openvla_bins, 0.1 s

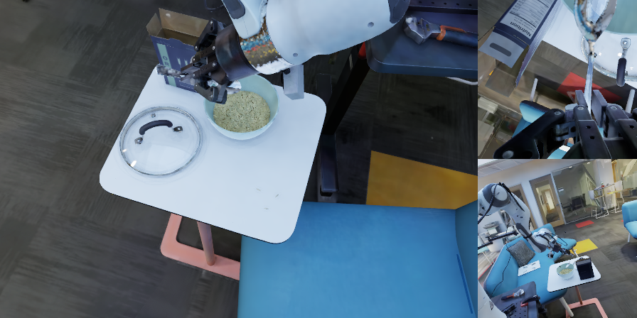R -84 -146 534, -67 5 74, 0 100 -7, 10. Camera 573, 1 -45 -89

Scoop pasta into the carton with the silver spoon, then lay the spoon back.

128 128 128 128 128 128 1
